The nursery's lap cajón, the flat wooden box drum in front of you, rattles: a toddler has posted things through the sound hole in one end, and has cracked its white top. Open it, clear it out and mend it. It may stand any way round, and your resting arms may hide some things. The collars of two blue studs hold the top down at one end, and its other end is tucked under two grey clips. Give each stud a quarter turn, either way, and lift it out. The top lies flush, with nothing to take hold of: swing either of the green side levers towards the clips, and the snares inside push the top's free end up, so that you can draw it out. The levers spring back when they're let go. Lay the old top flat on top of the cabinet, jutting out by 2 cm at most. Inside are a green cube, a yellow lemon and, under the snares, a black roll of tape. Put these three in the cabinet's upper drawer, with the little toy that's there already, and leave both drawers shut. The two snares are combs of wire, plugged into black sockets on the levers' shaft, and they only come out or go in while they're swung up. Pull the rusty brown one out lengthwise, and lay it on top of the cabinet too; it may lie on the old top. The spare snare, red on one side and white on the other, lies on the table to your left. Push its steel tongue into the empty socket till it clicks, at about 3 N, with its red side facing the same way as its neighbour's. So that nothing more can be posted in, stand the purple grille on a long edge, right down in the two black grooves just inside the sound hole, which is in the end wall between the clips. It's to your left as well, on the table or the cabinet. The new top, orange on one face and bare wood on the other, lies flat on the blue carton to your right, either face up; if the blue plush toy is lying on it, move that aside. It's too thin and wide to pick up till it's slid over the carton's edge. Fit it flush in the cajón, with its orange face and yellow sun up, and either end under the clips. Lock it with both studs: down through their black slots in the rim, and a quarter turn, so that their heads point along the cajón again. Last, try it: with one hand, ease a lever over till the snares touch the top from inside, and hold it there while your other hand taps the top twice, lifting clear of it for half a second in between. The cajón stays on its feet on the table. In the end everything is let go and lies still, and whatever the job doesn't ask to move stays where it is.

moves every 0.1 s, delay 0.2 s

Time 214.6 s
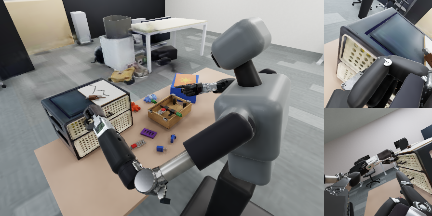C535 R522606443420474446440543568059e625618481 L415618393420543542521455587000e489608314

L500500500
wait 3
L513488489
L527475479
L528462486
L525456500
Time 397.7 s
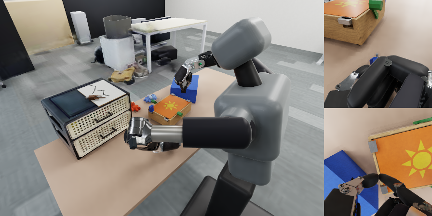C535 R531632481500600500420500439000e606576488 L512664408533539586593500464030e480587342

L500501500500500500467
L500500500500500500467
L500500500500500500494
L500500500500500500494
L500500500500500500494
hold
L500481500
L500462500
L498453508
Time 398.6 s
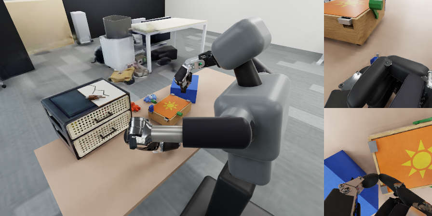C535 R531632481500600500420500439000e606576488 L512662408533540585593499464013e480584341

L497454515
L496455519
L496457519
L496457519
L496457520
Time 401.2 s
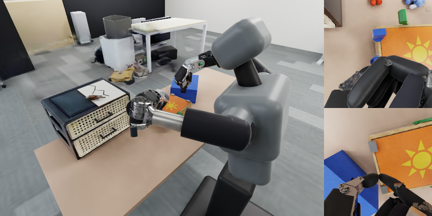C535 R531632481500600500420500439000e606576488 L496637436483594531567488573013e481577353

L519500493482498488494e502509511
L517498494486500490494e502508509
L514497495489501491494e502506507
L510497496492501493494e501504505
L506498498496501496494e501503503
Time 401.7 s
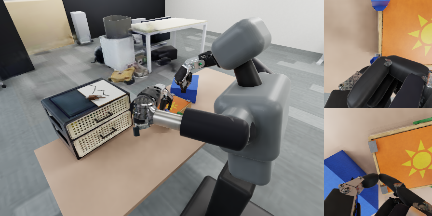C535 R531632481500600500420500439000e606576488 L504637432501600502563498578013e482581358

L503499500e500501501
hold
hold
hold
hold
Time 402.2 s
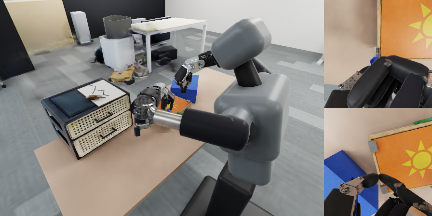C535 R531632481500600500420500439000e606576488 L507637431506600496564499577013e483582360

L500501500
L500503500
L500504500
L500505500e501493503
L500505499e501491504
L499504500
L499504500
L499504500
L500505499
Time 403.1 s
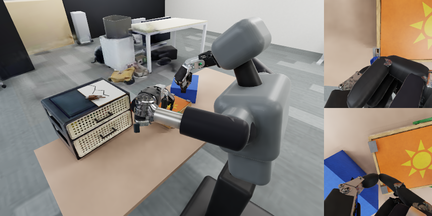C535 R531632481500600500420500439000e606576488 L507639431506600496564499577013e483581361

L500505499
L500505499
L500504500e501496503
L499503500e501495503
hold
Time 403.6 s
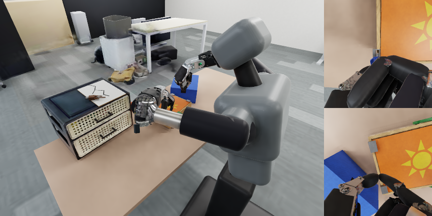C535 R531632481500600500420500439000e606576488 L507641431507600496564499577013e483581361

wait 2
L501500499
L503500498
L504500497
L503501497
L501501498
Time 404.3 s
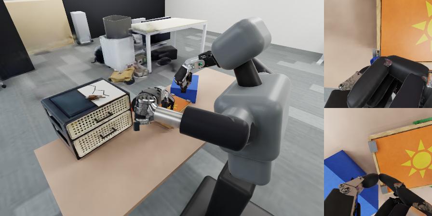C535 R531632481500600500420500439000e606576488 L507641431506600497563499577013e483580361

hold
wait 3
L499501500496500497494
L498501501493500493494
L497501503493500492494
L497501503494500492494
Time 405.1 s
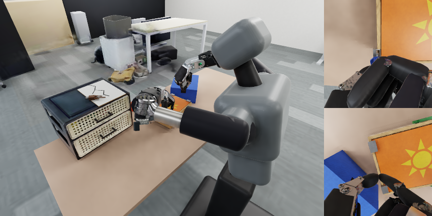C535 R531632481500600500420500439000e606576488 L507641431510599493563499577013e484580362

L497501502493500492494
L497501502493500492494e505498512
L497502503495499493494e505496512
L497502503495500495494
L497502503495500495494
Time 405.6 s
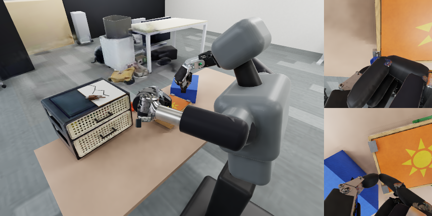C535 R531632481500600500420500439000e606576488 L506642431526594480563499577013e486582367

L497502503496500495494
L498501502498499497494
Le502495503
Le501494503
L499499501
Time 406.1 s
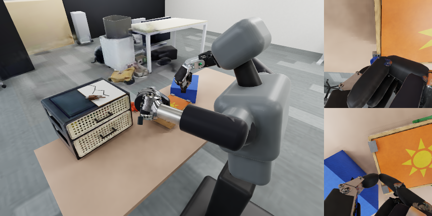C535 R531632481500600500420500439000e606576488 L505643432533591475563499578013e487583370

hold
hold
L499501501
L500502501
L500503500
L499504500
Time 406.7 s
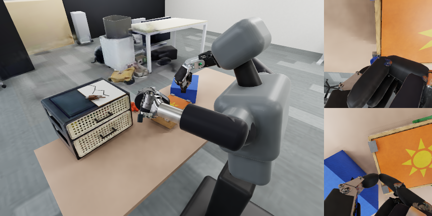C535 R531632481500600500420500439000e606576488 L505643432532591475563499578013e487582371

L499504500e503495504
L500504501e503495505
L500502501
L500502500
hold
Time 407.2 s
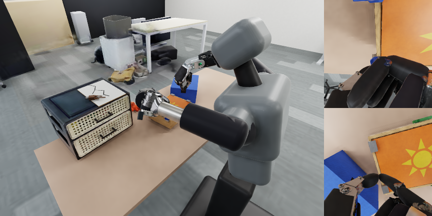C535 R531632481500600500420500439000e606576488 L505644432532591475563499578013e488582372

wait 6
L500502500500492500494
L500502500500484500494
L500501499500481500494
L500501499500480500494
L500501499500480500494
L500501499500481500494
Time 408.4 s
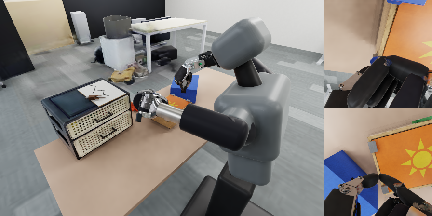C535 R531632481500600500420500439000e606576488 L505644433538591484541499591013e486580367

L500501499500481500494
L500501499500481500494
L500501499500481500494
L500501499500481500494
L500501500500481500494
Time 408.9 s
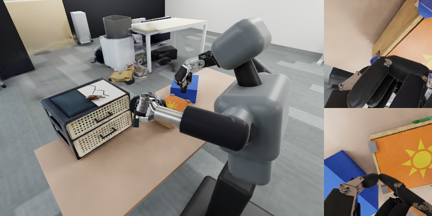C535 R531632481500600500420500439000e606576488 L505644433541591498506499600013e483579361

L500501500500480500494
L500501499500480500494
L500501499500481500494
L500501499500482500494
L500501499500481500494
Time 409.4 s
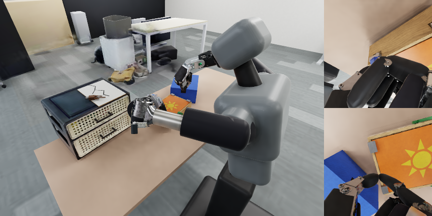C535 R531632481500600500420500439000e606576488 L505644433539591512473499596013e482579355

L501501499500481499494
L501501499500481499494
L501501499500481500494
L501501499500481500494
L501501499500481500494
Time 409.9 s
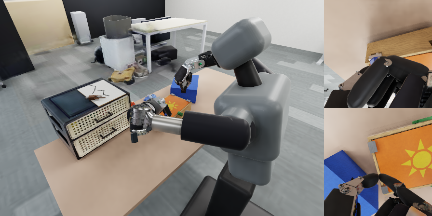C535 R531632481500600500420500439000e606576488 L505644433531591526438499578013e480583350

L501501499500482499494
L502501499499490499494e500502500
L502501499e500495502
L501501499
hold
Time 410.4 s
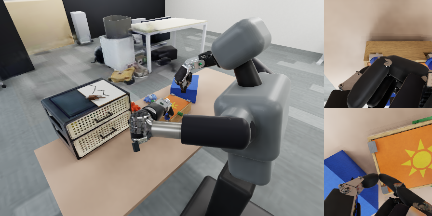C535 R531632481500600500420500439000e606576488 L505644433524591533421499561013e480587348

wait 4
L501501499500500500526
L501501499500500500526
L500501499500500500513
L499499501501500500506e500493502
L499499501500500500505e500493503
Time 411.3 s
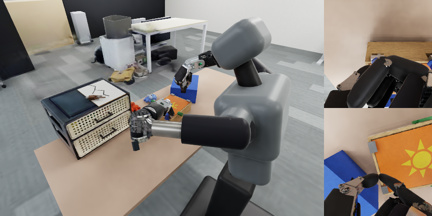C535 R531632481500600500420500439000e606576488 L505645433525591532421500562024e480586349

L498498501
hold
hold
hold
L498480500
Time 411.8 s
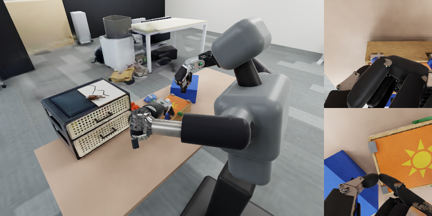C535 R531632481500600500420500439000e606576488 L505645433525591532422500562025e480584349

L496459499
L497451510
L499453519e506465513
L500473514e505474511
L499491505
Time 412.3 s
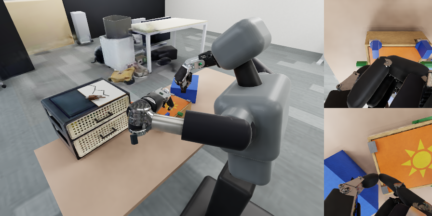C535 R531632481500600500420500439000e606576488 L504627436526591532421501561025e480577348

hold
hold
L501504507503500501500e500506504
L500512525511499502500e499523512
L500521542520496502500e501544519
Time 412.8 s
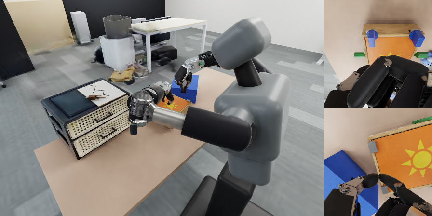C535 R531632481500600500420500439000e606576488 L503625438524591534421497562025e482576352

L500528548524492500500e505559521
L499531543523489498500e511564518
L497528531519487498500e514556512
L498520517512490498500e511537506
L500509506504496498500e505515502
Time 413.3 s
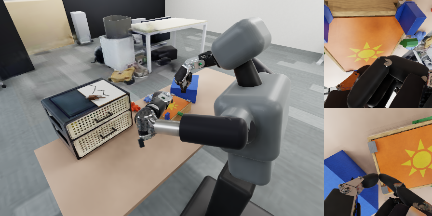C535 R531632481500600500420500439001e606576488 L502636459514573567415475546025e484595359

L500501501
L500499501
hold
hold
L501500500500500500472
L501500500500500500472
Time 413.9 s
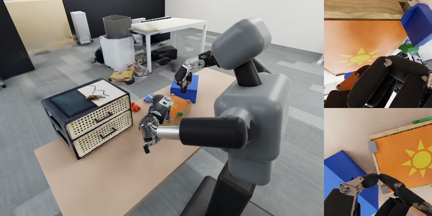C535 R531632481500600500420500439001e606576488 L502640461511568573412474538025e486604361

hold
hold
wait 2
R501502498502500500500e501500500
R502508492505498501500e501501500
R505516483508496501500e501502500
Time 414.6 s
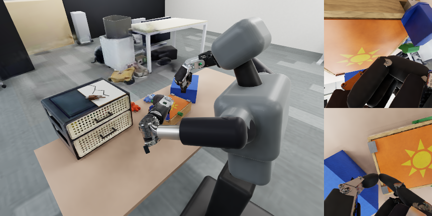C535 R531633480500600501420501440001e606576488 L502640461511568573412474538000e486604361

R508521474511494503500e501503501
R509522466512492506500e501504501
R510520458512490510500e501505501
R511516452510488514500e501505501
R513510447506487516500e500505501
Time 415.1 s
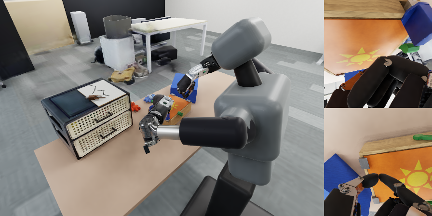C535 R534642467488597522427506432001e606578489 L502640461511568573412473538000e486604361

R514503447503487517500e500505501
R515497448500487518500e501504501
R515492453498489516500e501504501
R514492464497492512500e500503500
R509494478497495507500e500501500
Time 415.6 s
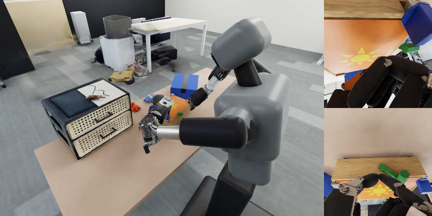C535 R540642440452585521444489418001e606580489 L502640461511568573412474538000e486604361

R505498491498498502500e500501500
R501500498
hold
hold
hold
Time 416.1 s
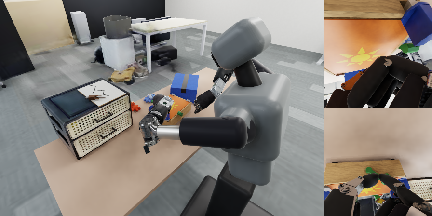C535 R542641435446583517449484416001e606581489 L502640461511568573412474538000e486604361

R499501499e499502500
R496502498501498502500e497506500
R491504497503495503500e494512501
R488507495504493504500e491518501
R484509492504492506500e489524500
R482511491504492507500e489529499
R480512491505493508500e490534497
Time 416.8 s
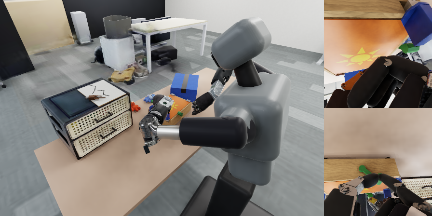C535 R538642433440578515457485411001e604587489 L502640461511568573412474538000e486604361

R479512492505495508500e492538495
R479513492505496508500e494541492
R479514494506498509500e497542490
R481514497506501509500e500543487
R483514500506503507500e503541485
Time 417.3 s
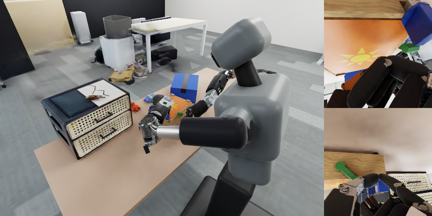C535 R526649428425564516471490405001e600607486 L502640461511568573412474538000e486604361

R486515502506504506500e505538483
R488514504506505505500e507534483
R492514505505506503500e507529483
R494512505504506502500e507523485
R496510504503505501500e505517488
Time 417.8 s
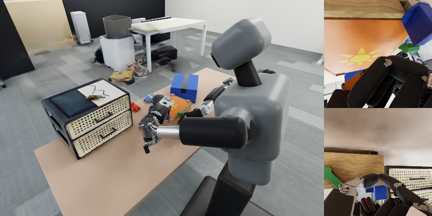C535 R519655429419552527466497406001e601624479 L502640461511568573412474538000e486604361

R498506503502503501500e503510493
R500502502e502503498
hold
hold
hold
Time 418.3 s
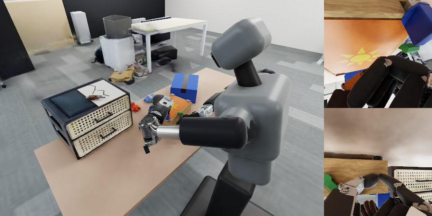C535 R518658431420549534461500408001e603630475 L502640461511568573412474538000e486604361

hold
R499496502
R498492503
R498489504
R498489504
R500490505
R502490505
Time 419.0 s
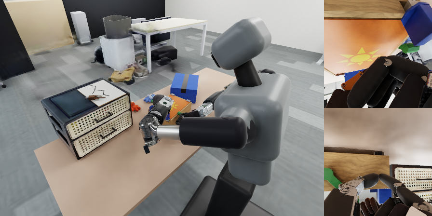C535 R517654432420550534461500408001e603629476 L502640461511568573412474538000e486604361

R503489506
R503489506
R501492504
R500495502
R499497500
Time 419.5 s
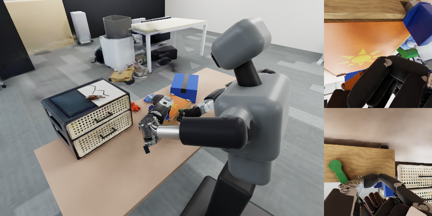C535 R519651434420550534461500408001e605627477 L502640461511568573412474538000e486604361

R499497500
R499497500
R499497500
hold
hold
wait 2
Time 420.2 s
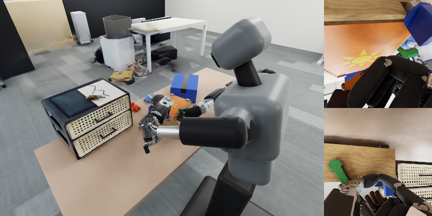C535 R518650435420550534461500408001e605627478 L502640461511568573412474538000e486604361

hold
L500501500
L500503500
L500504500
L499504500
L499504500
L500505500
L500505499
L499505499
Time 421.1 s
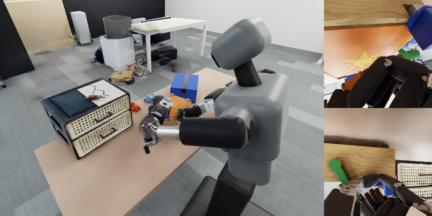C535 R518650435420550534461500408001e605627478 L502641462511568573411474538000e487604361

L499504500
L500504500
L500504500
L499504500
L499504500
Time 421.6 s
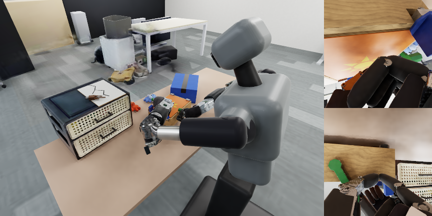C535 R518650435420550534461500408001e605627478 L502644461512568573411474538000e487605361

L500505500
L500505500
L499505500
L499503499
L500503499
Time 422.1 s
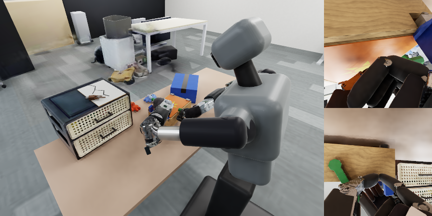C535 R518650435420550534461500408001e605627478 L502645461511568573411474538000e488606361

L500504500e502507498
L499505500e502508498
L499503500
L499502500
L499504500
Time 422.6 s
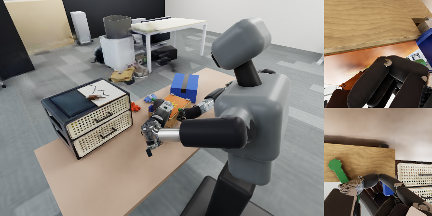C535 R518650435420550534461500408001e605627478 L502647461511568573412474538000e488608361

L499504500
L500500500
hold
hold
hold
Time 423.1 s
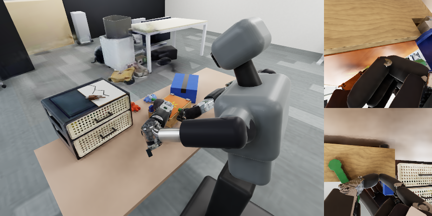C535 R518650435420550534461500408001e605627478 L502647462511567573412473538000e488608361

L500489500
L500478500
L499483501
L499495501
hold
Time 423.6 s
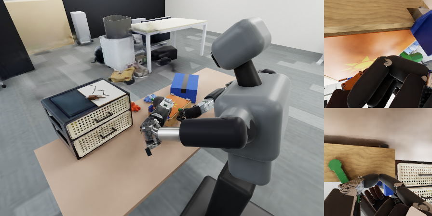C535 R518650435420550534461500408001e605627478 L503643462511568573411474539000e487607361

hold
L499501500
L499503499
L499504499
L499504499501500500500
L499504500
L499504500
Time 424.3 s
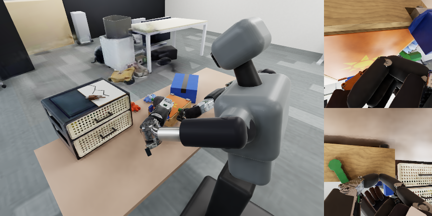C535 R518650435420550534461500408001e605627478 L502643461512567573411474538000e487607361

L500503500
L500504500
L500505500
L500505500
L501504500
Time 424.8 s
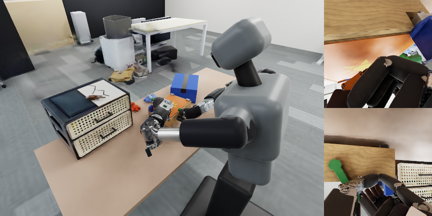C535 R518650435420550534461500408001e605627478 L502644461511567573411473538000e488607361

L501503500
L500503500
L500504500
L500505500
L500503500
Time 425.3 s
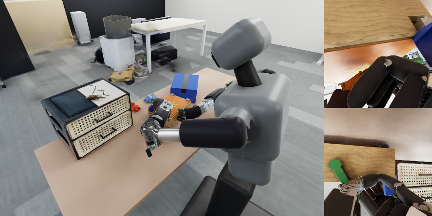C535 R518650435420550534461500408001e605627478 L502646461511567573411473538000e488608361

L500503500
L501504500
L501504500
L500500500
hold
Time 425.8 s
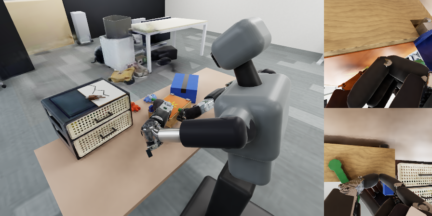C535 R518650435420550534461500408001e605627478 L502647462511567574411473538000e488608361

hold
hold
L500479500
L500458500
L500468502
L500490501
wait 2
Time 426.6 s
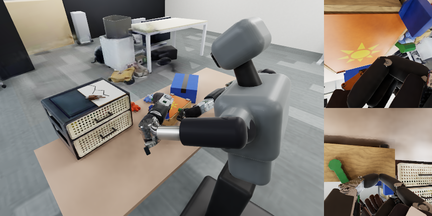C535 R518650435420550534461500408001e605627477 L502637462511567573411473538000e486604360

R498503498
R497506496
R497506496
R497506496
R497506496
R498506496
